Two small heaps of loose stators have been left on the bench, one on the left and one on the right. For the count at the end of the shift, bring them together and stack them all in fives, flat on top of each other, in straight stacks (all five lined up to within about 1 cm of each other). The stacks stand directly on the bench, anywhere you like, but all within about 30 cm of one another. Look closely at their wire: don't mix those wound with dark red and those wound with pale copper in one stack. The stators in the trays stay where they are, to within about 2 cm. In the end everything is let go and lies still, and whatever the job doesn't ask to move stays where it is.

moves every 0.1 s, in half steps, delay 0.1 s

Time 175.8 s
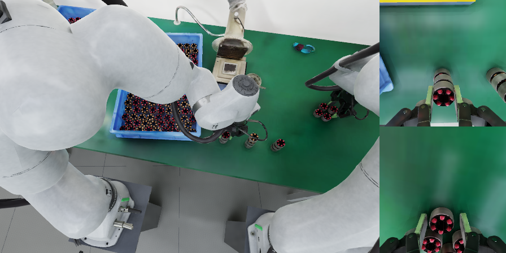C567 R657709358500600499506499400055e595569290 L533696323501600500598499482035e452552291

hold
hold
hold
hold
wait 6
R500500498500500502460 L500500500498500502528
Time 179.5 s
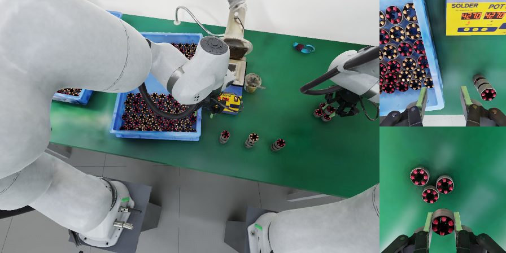C567 R637689346499600495542496410035e585552271 L507681341499600499598501482055e438545280

R417460448510458498490 L405498541
R419462448510460498490 L407498539
R417462448510458498490 L407498539
R417464448510458498490 L404498537503500495500
R419464450510460497490 L406500535503500495500
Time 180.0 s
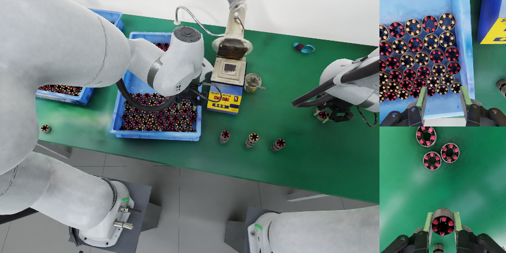C567 R624686338499600495563497422035e581546258 L491680349498600498598501482055e433544278

R417466450510460497490 L404500533505500495500
R417468450510458497490 L404500531505500495500
R418470452510458498490 L405500529505500495500
R417472450510458498490 L403500527505500495500
R419474450510458498490 L403500525505500495500
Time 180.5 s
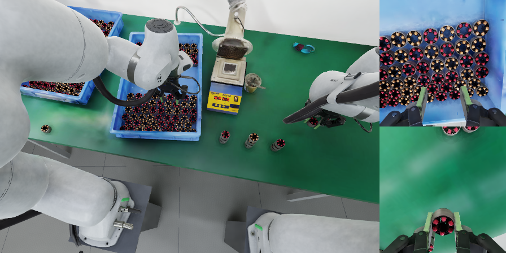C567 R611683329499600495579497439035e578543246 L474680356499600498598501482055e430543276

R421476449510460498490 L404500523505500495500
R419478450510460498490 L404500519505500495500
R419478448510458498490 L401500517506500497500
R421480449510458498490 L403500515506500497500
R428480452510462498490 L401500513506500497500
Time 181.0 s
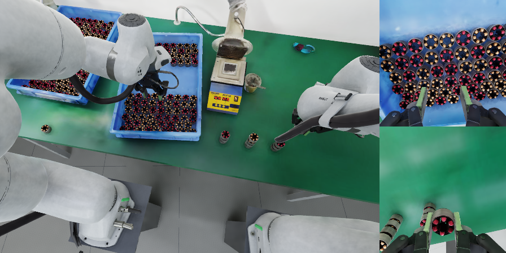C567 R597681321500600495591498460035e576542234 L457680360500600497598500482055e426542275

R437482457510466498490 L399502511506502497500
R444484462508470499490 L400502509506502499500
R454486467508474499490 L398502506506502499500
R461486472508478499490 L395502504508502499500
R468486475508480497490 L397500502508502501500
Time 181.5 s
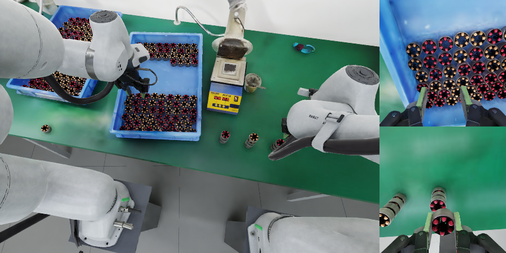C567 R588681315499600496597500475035e575542225 L439680363501600497598498482055e423542274

R477486481506486497490 L394500498506502501500
R484486486506490497490 L394500494506502501500
R491488491506494497490 L396500494506502501500
R495488495506494497490 L395502490507502503500
R495490495506494497490 L395502486507502503500
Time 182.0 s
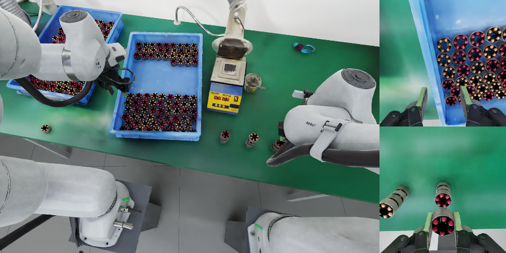C567 R585680314500600497598500479035e575543222 L421680363502600497598498483055e420542272

R495490495506496497490 L397502485507502503500
R495490495506496497490 L396502482507502503500
R495490495506496497490 L396502480507502503500
R495490495506496497490 L400502479505504503500
R495490495506496497490 L401502475505504503500
